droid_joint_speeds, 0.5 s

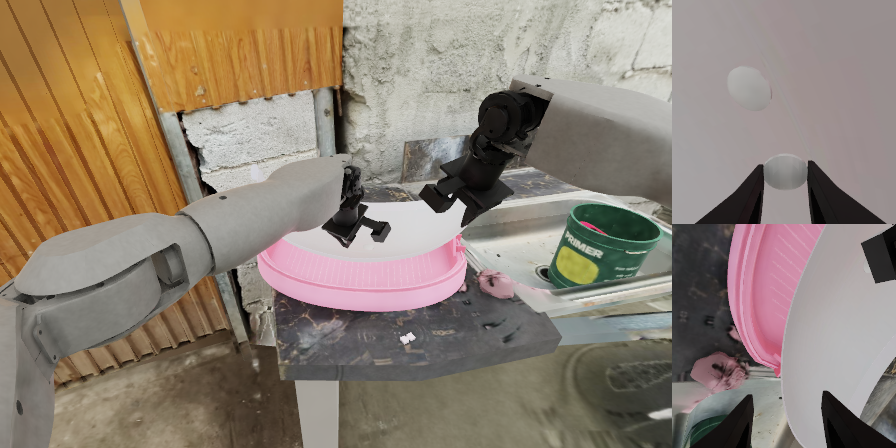R joints -97 -46 87 94 4 -16 80, 678 -148 201, 33 9 -94, 78 53 33, 42. L joints 85 21 -89 -58 -10 9 68, 822 50 43, 33 -7 -94, -81 49 -32, 27. Torso joints -520. Base. Camera 150 57 508, 85 3 -53, 2 -100 -1

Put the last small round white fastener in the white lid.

[0.00, 0.00, 0.00, 0.00, 0.00, 0.00, 0.00, 0.54, -0.01, -0.01, 0.00, 0.03, 0.00, 0.00, -0.01, 0.82, 0.000, 0.000, 0.000, 0.000]
